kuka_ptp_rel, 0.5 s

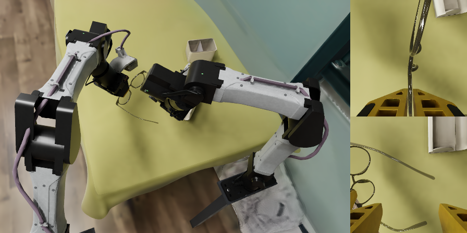R joints 54 95 88 -68 31 101, 273 -74 200, 55 -12 -83, -67 -65 -36, 55. L joints -27 123 115 -69 26 25, 382 31 143, -1 -47 -88, -83 -49 27, 3. Camera -106 176 780, 45 -36 -82, -37 -91 19

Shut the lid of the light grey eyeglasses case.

R: PTP_REL {A1 -8.91, A2 -1.97, A3 6.03, A4 -10.73, A5 -7.14, A6 -9.39}
R: GRIP(0.0)
L: PTP_REL {A1 -1.32, A2 2.84, A3 1.91, A4 -3.52, A5 -6.35, A6 7.04}
L: GRIP(0.0)
